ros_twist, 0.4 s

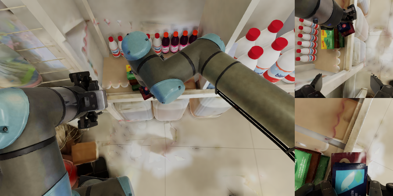R 461 169 589, 5 -9 -99, -86 -50 0, 54. L 339 318 774, 44 -1 -90, -88 -22 -43, 88. Camera 177 108 1241, 35 11 -93, 12 -99 -7

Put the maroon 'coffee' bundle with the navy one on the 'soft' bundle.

right_twist: {linear: {x: 0.039, y: 0.035, z: 0.013}, angular: {x: 0.00, y: 0.01, z: -0.09}}
right_gripper: {position: 0.015}
left_twist: {linear: {x: 0.000, y: 0.000, z: 0.000}, angular: {x: 0.00, y: 0.00, z: 0.00}}
left_gripper: {position: 0.088}
